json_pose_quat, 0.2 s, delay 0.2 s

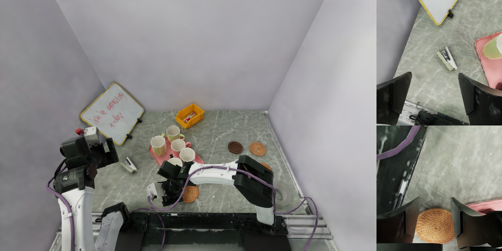R 108 103 38, -22 47 -85, 91 43 0, 56. L 211 383 241, 77 27 -58, 33 -94 0, 87. Camera -120 8 816, 66 2 -75, 1 -100 -1
{"right": {"position": [0.108, 0.103, 0.038], "rotation": [0.231, -0.516, -0.812, -0.145], "gripper": 0.056}, "left": {"position": [0.211, 0.383, 0.241], "rotation": [0.078, -0.877, -0.147, -0.451], "gripper": 0.087}}

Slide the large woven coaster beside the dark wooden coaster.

{"right": {"position": [0.114, 0.086, 0.024], "rotation": [0.229, -0.515, -0.815, -0.135], "gripper": 0.055}, "left": {"position": [0.210, 0.384, 0.244], "rotation": [0.080, -0.875, -0.152, -0.452]}}
